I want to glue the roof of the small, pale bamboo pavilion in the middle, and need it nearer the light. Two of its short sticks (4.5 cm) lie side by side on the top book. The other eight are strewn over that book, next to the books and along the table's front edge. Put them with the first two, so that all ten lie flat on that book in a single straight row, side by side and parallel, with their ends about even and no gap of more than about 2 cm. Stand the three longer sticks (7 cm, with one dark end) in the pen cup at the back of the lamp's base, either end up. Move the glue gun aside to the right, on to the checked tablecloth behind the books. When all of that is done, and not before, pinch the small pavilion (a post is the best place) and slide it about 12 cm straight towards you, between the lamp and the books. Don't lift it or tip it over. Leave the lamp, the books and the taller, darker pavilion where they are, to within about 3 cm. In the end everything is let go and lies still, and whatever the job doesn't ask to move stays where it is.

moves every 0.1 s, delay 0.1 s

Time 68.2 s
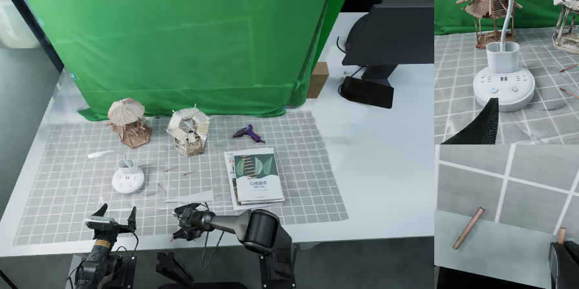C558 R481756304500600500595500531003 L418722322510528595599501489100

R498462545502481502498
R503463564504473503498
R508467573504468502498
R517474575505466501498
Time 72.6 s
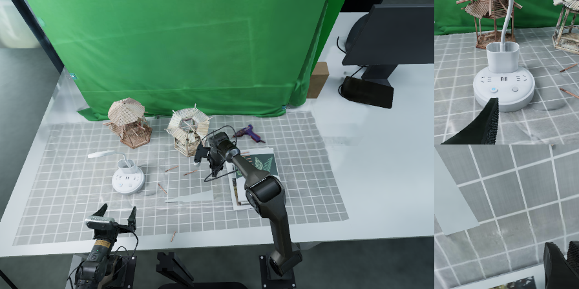C558 R502742367499600504523496597013 L418722322510528595599501489100

R442501439498538505500
R447501436498540505500
R450501434498542505500
R456500433498543506500
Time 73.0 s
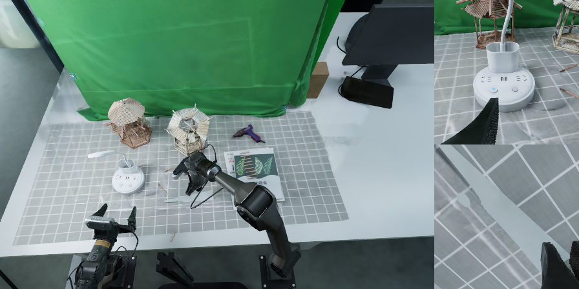C558 R483744346500600503559497581016 L418722322510528595599501489100

R460500433498544506500
R465499435497545507505
R469499436497546507505
R473499439496547507500
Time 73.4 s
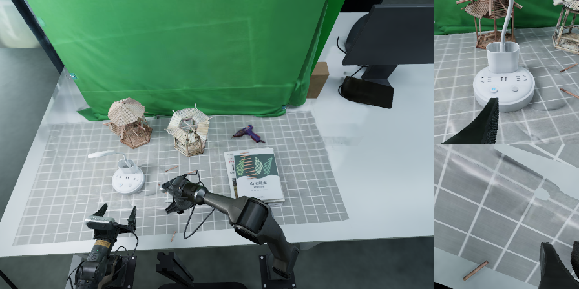C558 R471744324499600503589500546020 L418722322510528595599501489100

R476498440496547508500
R479499446496546508500
R481499452495545508500
R483502468495536507500
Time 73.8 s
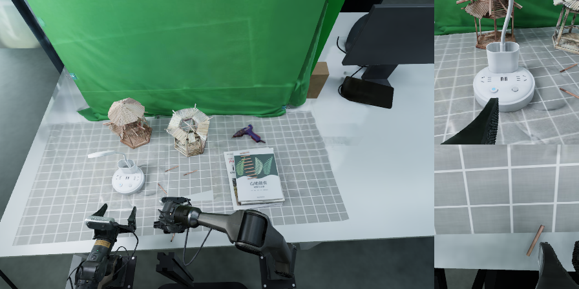C558 R464745305495600503600505498021 L418722322510528595599501489100

R484505481496527506500
R490504492498515504500
R494504497499508502500
R497502499499504502500
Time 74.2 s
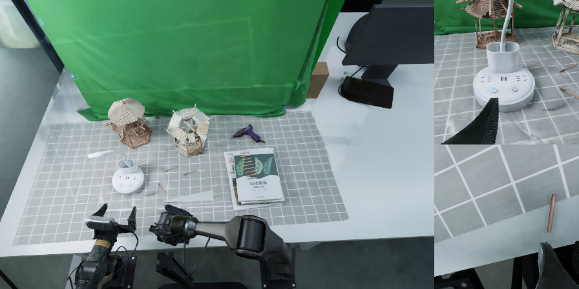C558 R460746298491600503595509469021 L418722322510528595599501489100

R497501500
R497501500
R498501500
hold
